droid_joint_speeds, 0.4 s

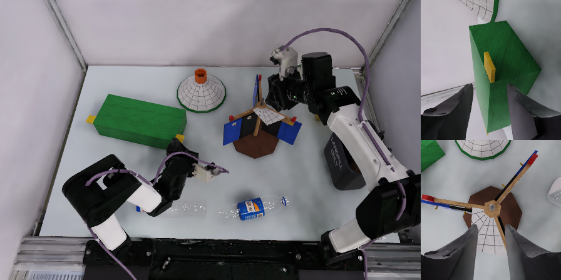R joints 17 88 84 -33 -18 -13, 395 -136 266, 64 52 -57, 63 -78 0, 34. L joints -44 96 18 56 -31 77, 327 149 87, 93 -19 -31, -31 4 -95, 37. Camera -180 27 983, 51 2 -86, 2 -100 -1

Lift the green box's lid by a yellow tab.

[0.03, 0.15, -0.07, 0.23, 0.03, 0.02, 0.62, 0.00, 0.00, 0.00, 0.00, 0.00, 0.00, 0.59]
